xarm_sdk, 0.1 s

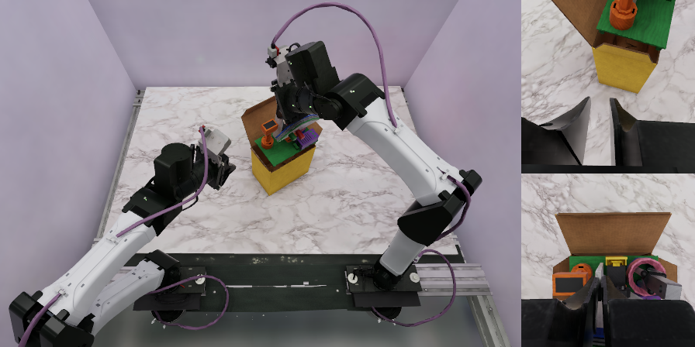R 359 -7 323, 65 42 -64, 55 -84 0, 6. L 265 127 226, 71 -61 -34, -66 -75 -1, 20. Camera -107 49 848, 48 -1 -88, -1 -100 0
right.set_servo_cartesian([359.4, -7.3, 323.5, 179.6, -50.4, 33.4])
right.set_gripper_position(58)
left.set_servo_cartesian([264.7, 126.5, 226.4, -177.6, -70.1, -43.3])
left.set_gripper_position(198)

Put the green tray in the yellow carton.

right.set_servo_cartesian([362.3, -0.6, 314.9, 179.5, -51.6, 34.5])
right.set_gripper_position(0)
left.set_servo_cartesian([264.6, 126.5, 226.3, -177.5, -70.1, -43.4])
left.set_gripper_position(197)
